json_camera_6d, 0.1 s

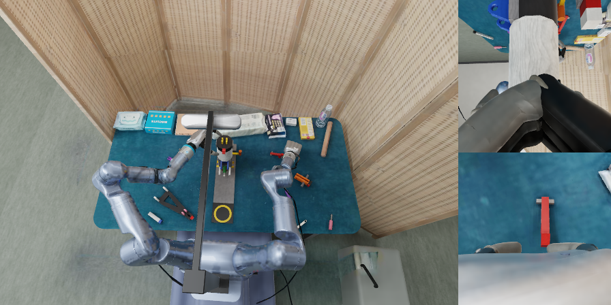R 306 11 1392, -29 34 89, 40 -81 44, 30, tips -10 101 120, -23 122 145, -29 85 92, -45 83 82, -60 78 70. L -52 -37 1162, 88 28 37, 10 -89 44, 89, tips 0 73 136, 12 150 145, 19 65 66, 34 65 59, 50 71 53. Camera 1322, 0 -46 -89
{"right": {"position": [0.306, 0.011, 1.392], "rotation": [-0.870, -0.483, -0.101, 0.397, -0.807, 0.438], "gripper": 0.030, "thumb": [-0.010, 0.101, 0.120], "index": [-0.023, 0.122, 0.145], "middle": [-0.029, 0.085, 0.092], "ring": [-0.045, 0.083, 0.082], "little": [-0.060, 0.078, 0.070]}, "left": {"position": [-0.052, -0.037, 1.162], "rotation": [-0.457, 0.355, 0.816, 0.097, -0.892, 0.442], "gripper": 0.089, "thumb": [0.000, 0.073, 0.136], "index": [0.012, 0.150, 0.145], "middle": [0.019, 0.065, 0.066], "ring": [0.034, 0.065, 0.059], "little": [0.050, 0.071, 0.053]}}

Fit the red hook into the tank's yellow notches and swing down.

{"right": {"position": [0.309, 0.008, 1.398], "rotation": [-0.867, -0.490, -0.090, 0.411, -0.806, 0.426], "gripper": 0.027, "thumb": [-0.010, 0.101, 0.120], "index": [-0.023, 0.123, 0.145], "middle": [-0.029, 0.085, 0.092], "ring": [-0.045, 0.083, 0.082], "little": [-0.060, 0.078, 0.070]}, "left": {"position": [-0.052, -0.037, 1.162], "rotation": [-0.457, 0.355, 0.816, 0.097, -0.892, 0.442], "gripper": 0.095, "thumb": [0.000, 0.073, 0.135], "index": [0.012, 0.150, 0.145], "middle": [0.019, 0.065, 0.066], "ring": [0.034, 0.065, 0.059], "little": [0.050, 0.071, 0.053]}}
